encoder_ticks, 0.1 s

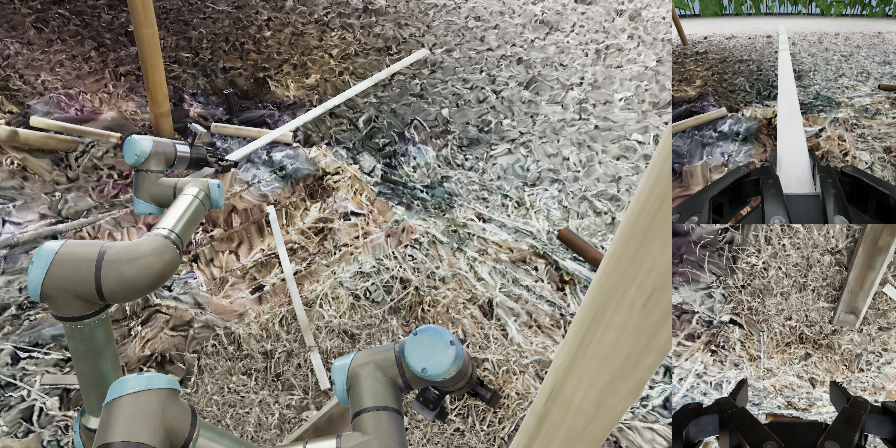R joints 44 -128 110 -96 -70 -41, 373 -259 413, 50 -1 -86, 0 100 -1, 88. L joints 129 -75 93 -157 -125 -152, 565 631 364, 84 -7 -54, -8 -100 0, 33. Camera -211 -458 1352, 54 48 -69, 66 -75 0
2550,593,3302,960,1255,1580,88,3511,1191,3109,264,625,317,33

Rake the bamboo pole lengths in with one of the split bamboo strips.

2550,593,3302,960,1255,1580,88,3497,1191,3114,232,674,269,0
